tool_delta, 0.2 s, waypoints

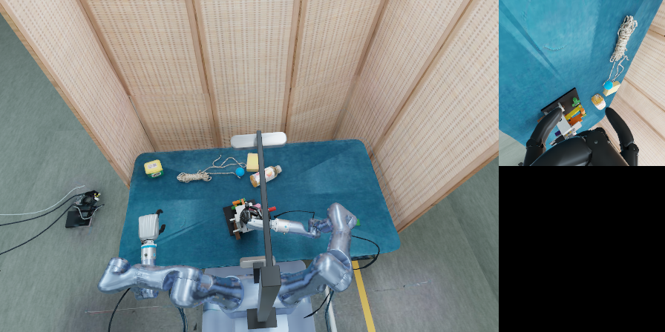R -21 1200 544, -37 43 82, -91 -2 -41, 18, tips -29 100 107, -50 114 132, -52 87 95, -55 85 65, -70 83 53. L -403 1200 491, 46 69 56, -12 -57 81, 51, tips 25 94 124, 45 132 141, 38 76 82, 48 74 63, 62 70 51. Camera 1406, -1 84 54, 100 1 0

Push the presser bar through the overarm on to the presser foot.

R503500501500500500482i500500500 L500500500500500500502t500500500i500500500l500500500
